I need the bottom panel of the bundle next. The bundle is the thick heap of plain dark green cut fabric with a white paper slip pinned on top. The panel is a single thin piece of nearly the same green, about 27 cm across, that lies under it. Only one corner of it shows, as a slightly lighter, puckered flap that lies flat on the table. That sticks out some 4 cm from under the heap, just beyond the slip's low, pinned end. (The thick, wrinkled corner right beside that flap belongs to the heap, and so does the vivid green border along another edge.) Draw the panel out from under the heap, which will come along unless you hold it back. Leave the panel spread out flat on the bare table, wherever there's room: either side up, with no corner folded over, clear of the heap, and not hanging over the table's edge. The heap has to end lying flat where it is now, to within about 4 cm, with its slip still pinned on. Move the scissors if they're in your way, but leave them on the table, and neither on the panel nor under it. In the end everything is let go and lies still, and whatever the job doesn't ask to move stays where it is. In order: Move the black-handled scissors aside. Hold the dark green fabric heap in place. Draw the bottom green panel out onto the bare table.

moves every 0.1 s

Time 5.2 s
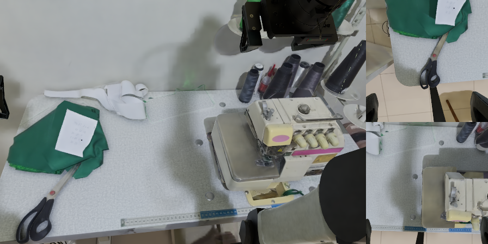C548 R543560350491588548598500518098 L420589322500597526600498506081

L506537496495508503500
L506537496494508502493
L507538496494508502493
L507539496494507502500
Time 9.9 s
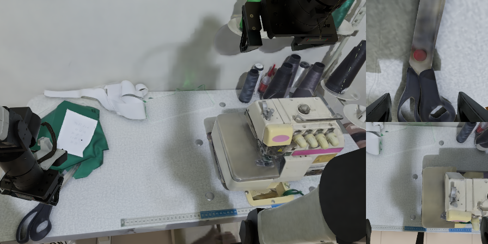C548 R543560350491588548598500518098 L429654315501600496598498482059

L498508503
L498508503
L498508503
L498507503
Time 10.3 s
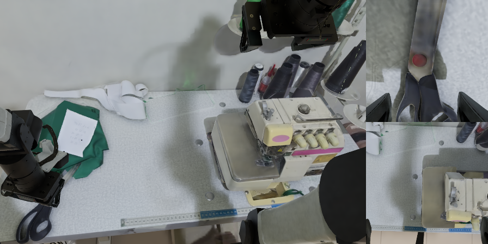C548 R543560350491588548598500518098 L429657315501600496598498480059

L499508503
L499509503
L499508503
L498508502
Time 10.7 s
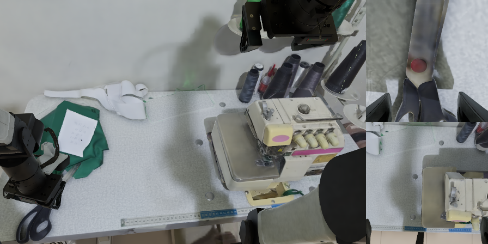C548 R543560350491588548598500518098 L429659315501600496598498480059

L498508503503499500500
L498507503
L499505503502499500460
L499501504502499500460
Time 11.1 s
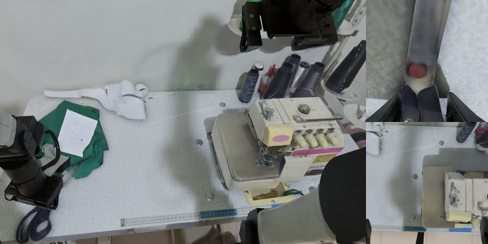C548 R543560350491588548598500518098 L429661315501600496598498480038

L499500503502499500460
L498500503502499500466
L498500503502499500466
L499500503502500500466
L499500503
L499500503
L500500500500500500490
L500500500
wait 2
L496499493
L493498486501500500490
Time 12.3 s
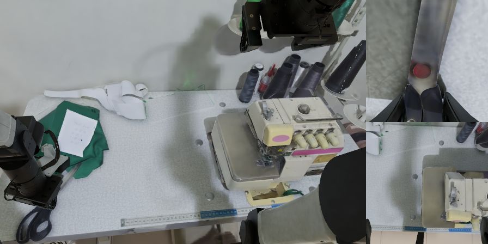C548 R543560350491588548598500518098 L428661314501600497598498481034

L491496479
L491495476501500500490
L494492483501508500490
L496488491501514500490
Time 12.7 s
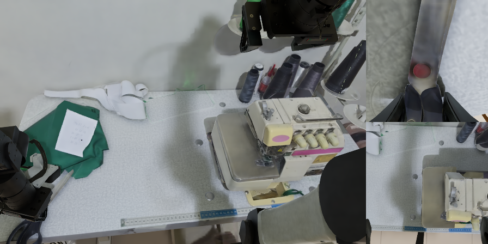C548 R543560350491588548598500518098 L425660307501600498598499480034

L498486499501521500490
L500485499500525500490
L501488497498527500490
L501491497498528500490
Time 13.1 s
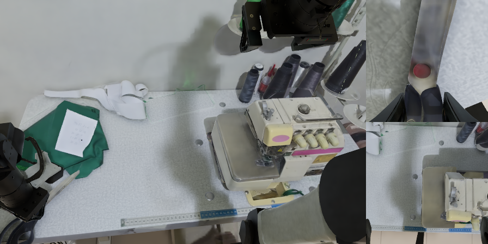C548 R543560350491588548598500518098 L424657308500600500591500459034

L500493499498529500490
L500493501499529500490
L499493503499529500490
L499494504499529500490
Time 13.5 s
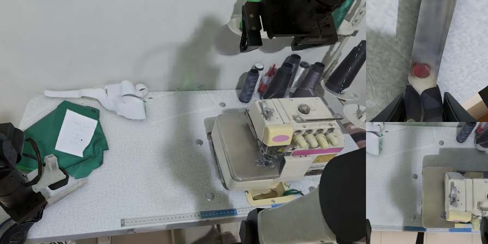C548 R543560350491588548598500518098 L424657307500600499577499436034

L498494504499529500490
L499495503499529500490
L499496501499529500490
L500497501498529500490
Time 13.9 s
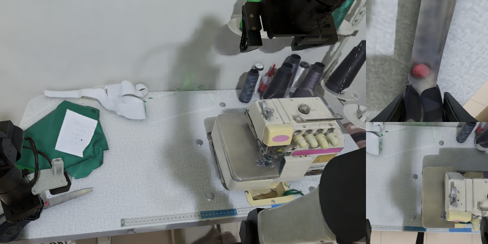C548 R543560350491588548598500518098 L424657308500600500557500418034

L499499502498529500490
L499501502498528500490
L500504501498523499490
L500506501499518500490
